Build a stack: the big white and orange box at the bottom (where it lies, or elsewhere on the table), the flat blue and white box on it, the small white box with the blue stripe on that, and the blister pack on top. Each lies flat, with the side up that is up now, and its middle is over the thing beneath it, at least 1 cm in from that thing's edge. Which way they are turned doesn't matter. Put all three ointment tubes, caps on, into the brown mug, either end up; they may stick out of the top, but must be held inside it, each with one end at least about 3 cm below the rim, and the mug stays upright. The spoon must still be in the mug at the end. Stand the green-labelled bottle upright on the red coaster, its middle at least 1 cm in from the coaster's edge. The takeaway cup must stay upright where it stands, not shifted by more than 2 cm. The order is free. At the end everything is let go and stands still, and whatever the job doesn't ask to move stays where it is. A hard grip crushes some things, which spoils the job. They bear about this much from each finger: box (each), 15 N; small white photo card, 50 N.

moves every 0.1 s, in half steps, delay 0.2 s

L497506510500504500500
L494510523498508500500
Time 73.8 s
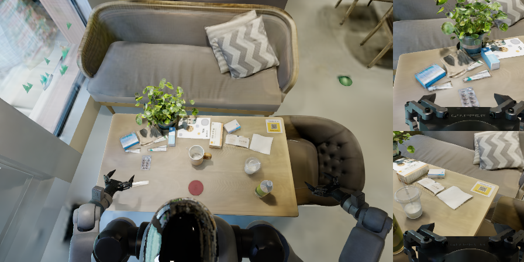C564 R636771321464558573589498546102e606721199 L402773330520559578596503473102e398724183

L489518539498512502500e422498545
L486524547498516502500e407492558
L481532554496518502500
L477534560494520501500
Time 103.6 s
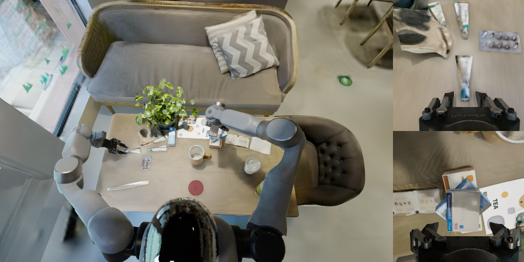C564 R524791397509596526404501529090e575671328 L383821376553585502505500400040e370708303

L498510498
L498506498500500502492
L498506496500500502492
L498506496500500502484
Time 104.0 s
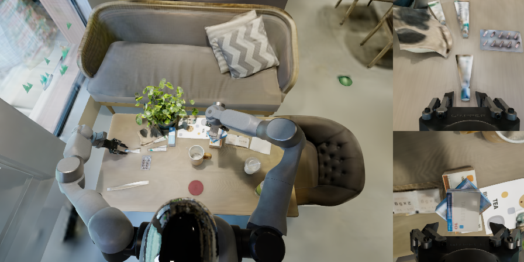C564 R524791397509596526404501529090e575671328 L383823376553584503505500400036e370709304

L498506498500500502484
L498506498498500502484
L498506496498500502486
L498506498500500502488
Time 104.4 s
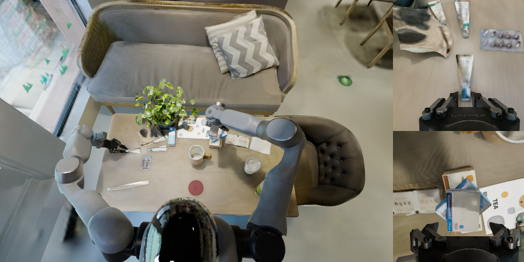C564 R524791397509596526404501529090e575671328 L383823376553585503505500400018e370709303

L498506496500500502489
L498506496498500500493
L498506496498500500493
L498506496500500502493
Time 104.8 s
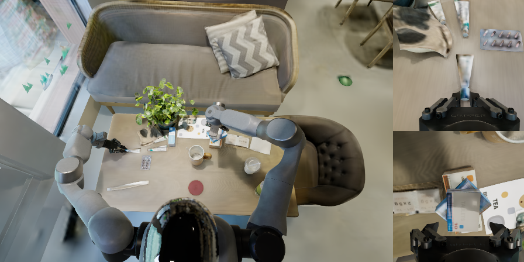C564 R524791397509596526404501529090e575671328 L383823376553585503505500400016e370709303

L498506496
L500506496
L498506496
L498506496
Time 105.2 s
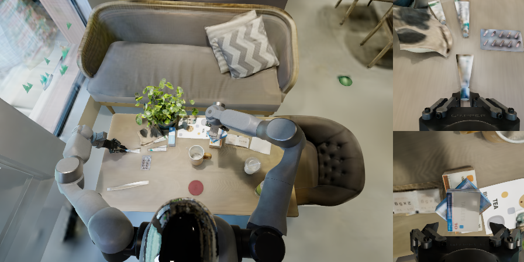C564 R524791397509596526404501529090e575670328 L383823376553585503505501400016e370708303

R505494488498506504500 L500494496
R510488477497510508500 L502480496
R519478460495518516500 L516464495502506504490
R524470448494522521500 L526456496506510505490
R527466441492524523500 L551456492509518507490
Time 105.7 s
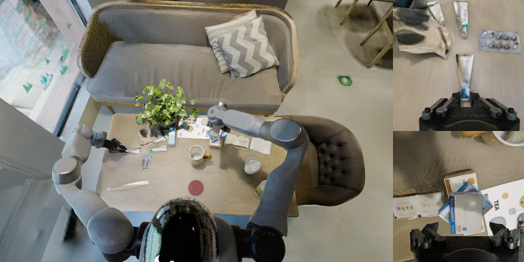C564 R526789393505597523407496536090e581669325 L383820375551586503504501400016e367705301

R525466440492526523500 L565458488511522511490
R525466440492526521500 L575458487513524511490
R525468438492524521500 L575460483513524511490
R525470442494524521500 L573460484513526511490
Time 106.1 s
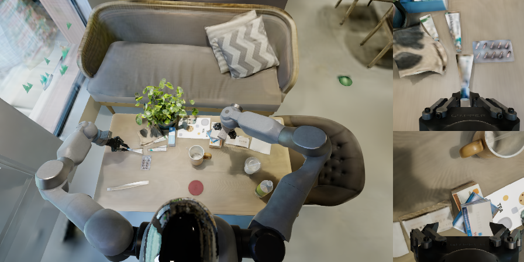C564 R532783381494598518416485553090e596667315 L392811374544590503491508401016e360696295

R525472444494524521500 L573458486515526511490e483488471
R514478459495516514500 L555468489511518507490e488496479
R515480463495514514510 L557468487511518507490
R516478454493518517510 L555466485513522513490
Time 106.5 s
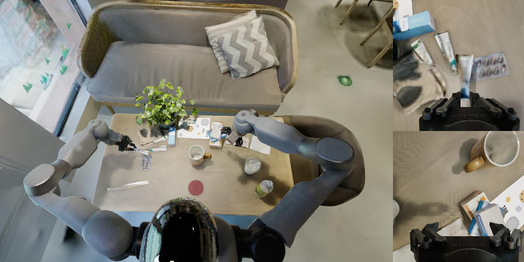C564 R537778371485598515427478565090e608667304 L404804372537593505475515404016e357692290

R519482462495518514507 L553464491511518509490
R517480460495516514500 L553464489511518509490
R520478454495518516500 L553460489513522513490
R519482462495516514500 L553464489511520509490
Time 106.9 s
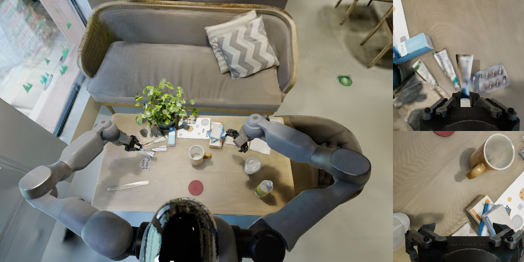C564 R541774362475596514439474575099e617668292 L414797370529595509460520411016e356690289

R518484458495516514500 L555464489511520509490
R522482452493518517500 L555460489513522513490
R520486458495518512500 L555464491511520509490e503506506
R521486460495516512500 L555464489511520509490e505508508
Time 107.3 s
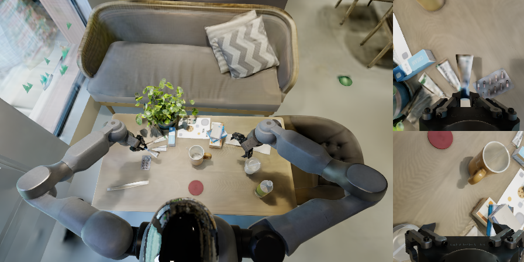C564 R546771355468594514450471581099e624671281 L423791368523597513447523418016e356689289

R520484452493518517500 L555462489513522513490
R521488460495516514500 L555464489513520509490
R520488458495516514500 L556462493513520509490
R524486454493518517500 L555462491513522513490
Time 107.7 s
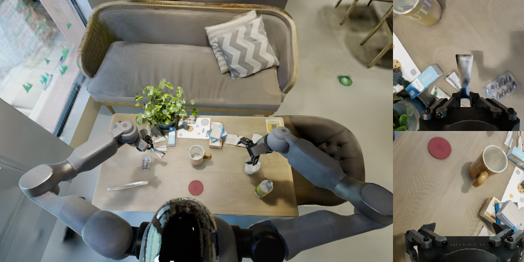C564 R551769347462591515462470587099e629675266 L433784367518597518435525429016e358689292

R521488460495516514500 L555466491511520511490
R523488460495516514500 L551468492511520511490
R528488449494520519500 L556466493513522513490
R521492464495516514500 L546474494509516509490
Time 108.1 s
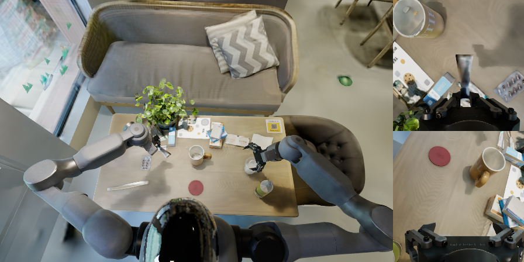C564 R556767339455588516475470592099e631680251 L442778366512596524424524440016e361688298

R521492464495516514500 L542476494509516509490
R530490453496520518500 L548472498513520513490
R542494446494524523500 L566468494515524513490
R542494446494524523500 L566472494513522513490
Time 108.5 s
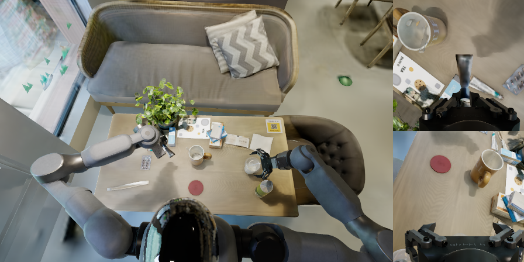C564 R563765329447582520493472596099e629688231 L454771365507595531413521455016e368686307

R546500450494526521500 L564476496513522513490
R548504450492526521500 L566476500513524513490
R550508452492524521500 L564484500513524513490
R552510455494524521500 L565486504515522513490e567460552
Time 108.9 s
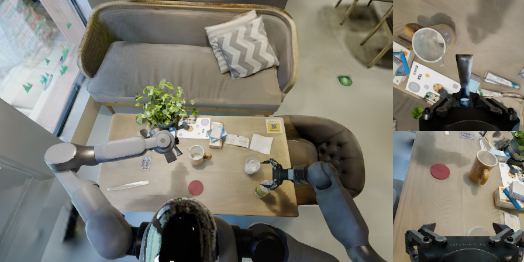C564 R573766318439575525512478597099e623695212 L467766365504592539406516471016e379683318

R555516459494526521500 L565494504513522515490e575452552
R555520461492526519500 L565496508513522515490
R557526461492524519500e481492466 L561504513513522515490
R555528465494524519500e486486475 L557510513513520513490e577468535
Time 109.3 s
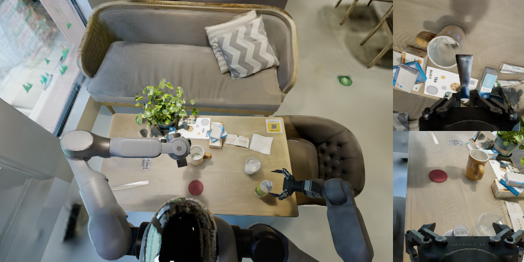C564 R582768311435569531528484595099e618697202 L480765365502588547401510487016e391677326

R536520479495516512500 L533508509509512507490e554458521
R529518483495514510500 L523508510507508507490
R527518488497512512500 L523512512507510507490
R533522483495514512500 L529514508506510505490
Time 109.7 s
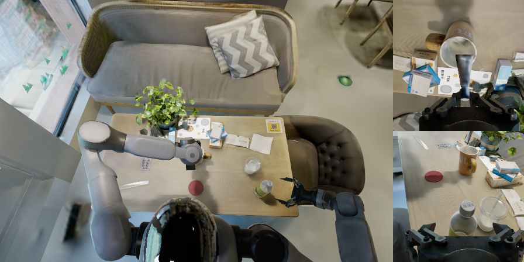C564 R590772306432564536540490591099e616696198 L488767367501585552400503497016e403673332

R523514490497510508500e504486502 L516514505504506504490e539472509
R518510494499508506500e506482503 L510508503e533464505
R516510495497508506500 L503498508504502502490
R514510495499508506500 L500500504
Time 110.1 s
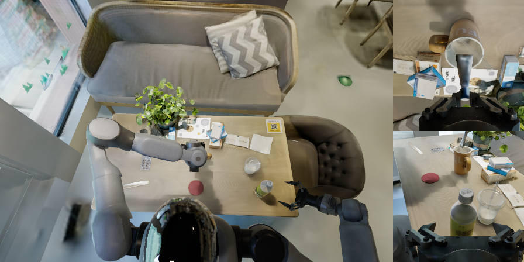C564 R595776303431561540547495588099e616695198 L493769368502584555400500503016e410670334

R510508495498506504500
R508504497498504504500e505488506 L502500502e514478501
R508502499501504506500e507486507 Le518474500
R510506497498504504500 L500498504
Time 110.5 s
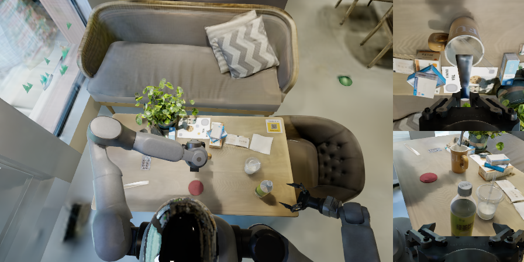C564 R598778302431559542550498587099e616693199 L493770368502583555400500504016e412667334

R510508497498506504500 L500502502500500502490
R506504499
hold
R498496504
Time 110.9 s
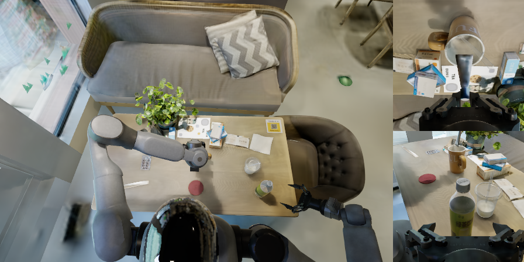C564 R599779301431558542552499586099e617692199 L493770369502583556400499504016e413665334

R498496504
R498496504
R498498502
hold
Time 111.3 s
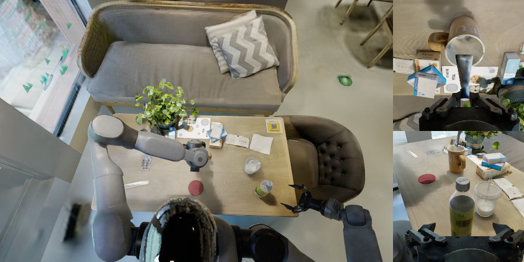C564 R600779301431558543552499585099e617692199 L493770369501583556400499504016e414665334

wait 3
L500512498500500500509
L500522496
L499540492
L499550490
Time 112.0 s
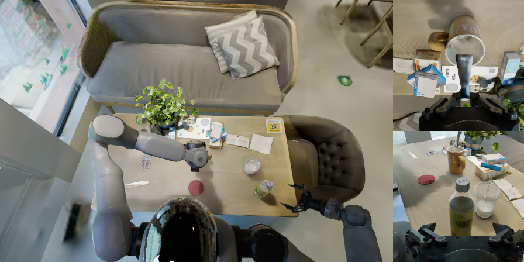C564 R599779302431558543552499585099e617692199 L493771368501583556400499504017e414666334

L497562488
L499564490
L497546490
L497536492e496540502
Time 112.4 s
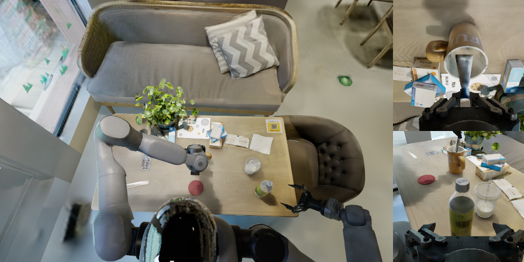C564 R599779302431558543552499585099e617692199 L493782367502583556400499504017e417672336

L500534496e494544503
L497536492
L498526496
L500522496
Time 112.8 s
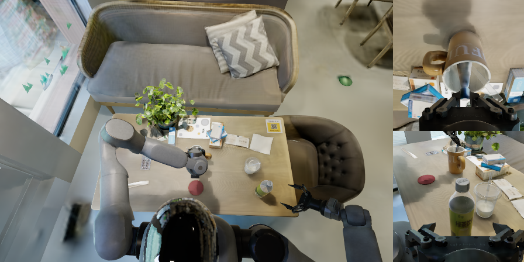C564 R599779302431558543552499585099e617692199 L493789366501583556400499504017e417679336

L500516496e492526499
L500512496e490528499
L498514496
L500514496
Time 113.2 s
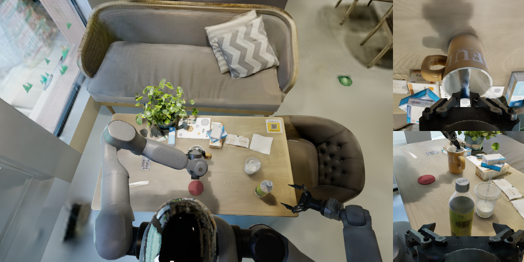C564 R599779302431558543552499585099e617692199 L493792365502583556400499504017e417682337

L500514498
L500514496
L500510498e492520497
L500506498e490518497
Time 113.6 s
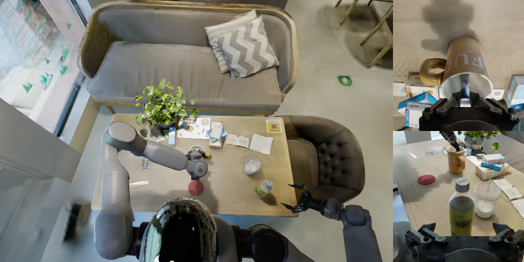C564 R599779302431558543552499585099e617692199 L493794365501583556400499504017e417685336

L498504498
hold
hold
hold
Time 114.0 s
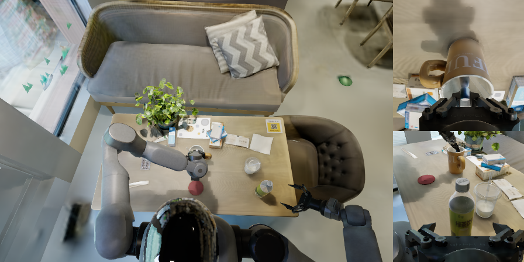C564 R599779302431558543552499585099e617692199 L493795365502583556400499504017e416687336

L498500498502500500514
L500498498502500500512
L498480500500500500508
L500460504
L503430514
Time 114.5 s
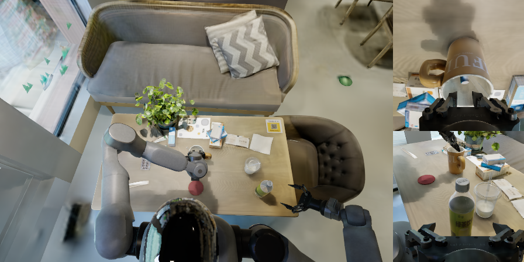C564 R599779302431558543552499585099e617692199 L493794364501583556400499504028e416685336

L505418514
L505444512
L505478506
hold
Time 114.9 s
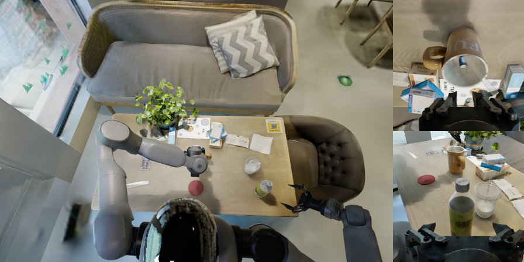C564 R599779302431558543552499585099e617692199 L494781367502583556400500504028e413680336

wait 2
L489498507496494496500
L479498514491490491500
L466496527489482485500
L456498530484476481500e436500477
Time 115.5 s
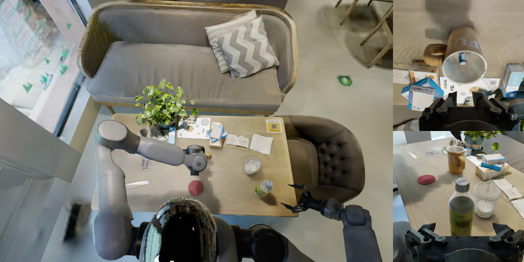C564 R599779302431558543552499585099e617692199 L490781368502585552400504498028e407679333

L451502532482472479500e429504472
L449500537484472479500
L446504531482472479505
L442510527482472479505
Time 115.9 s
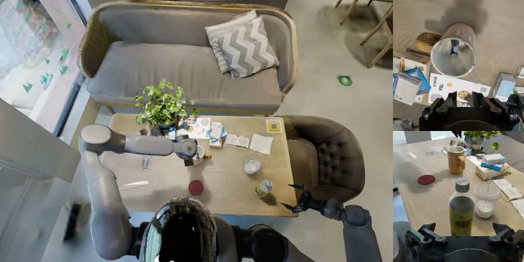C564 R599779302431558543552499585099e617692199 L482782373506590543403515481028e395680329

L444514523482470477506
L441518519482470479500
L443520515482472479508
L445522513482472479507e450534456
